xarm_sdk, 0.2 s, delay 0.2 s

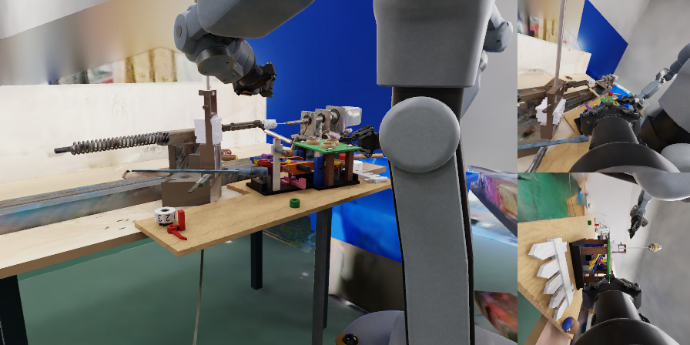R 244 -164 111, 78 63 0, 0 0 100, 5. L 317 99 255, 6 -93 -37, -90 -21 38, 0. Camera -71 926 307, 44 -86 -25, -89 -45 0
right.set_servo_cartesian([243.8, -163.5, 110.6, 90.0, 0.3, 129.1])
right.set_gripper_position(41)
left.set_servo_cartesian([316.9, 99.4, 254.9, 134.3, -58.0, -35.8])
left.set_gripper_position(0)

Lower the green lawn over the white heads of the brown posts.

right.set_servo_cartesian([237.6, -172.0, 110.5, 90.2, 0.3, 129.2])
right.set_gripper_position(0)
